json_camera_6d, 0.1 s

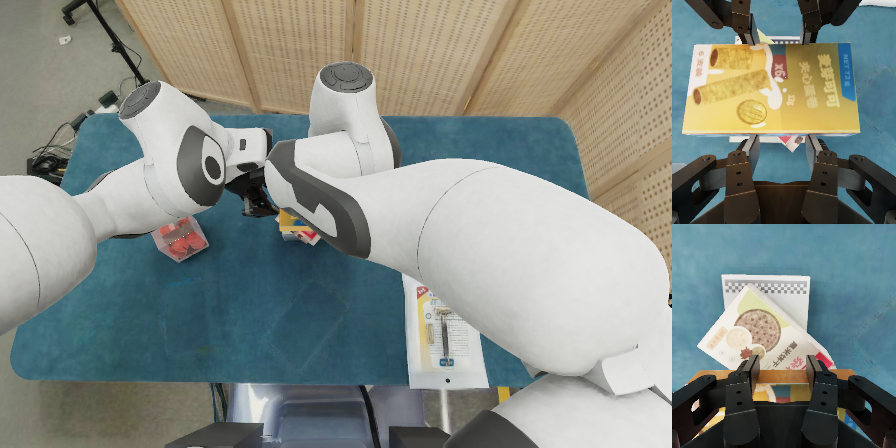R -23 -59 761, -11 40 91, 6 92 -40, 42. L -132 -53 749, 37 33 87, 5 93 -37, 43. Camera 847, 0 -37 -93
{"right": {"position": [-0.023, -0.059, 0.761], "rotation": [0.992, -0.008, 0.125, 0.058, 0.916, -0.398], "gripper": 0.042}, "left": {"position": [-0.132, -0.053, 0.749], "rotation": [0.926, -0.182, -0.330, 0.049, 0.926, -0.374], "gripper": 0.043}}

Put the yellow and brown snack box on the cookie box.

{"right": {"position": [-0.028, -0.060, 0.773], "rotation": [0.983, 0.028, 0.184, 0.042, 0.928, -0.370], "gripper": 0.042}, "left": {"position": [-0.092, -0.054, 0.772], "rotation": [0.923, -0.173, -0.343, 0.033, 0.925, -0.378], "gripper": 0.042}}
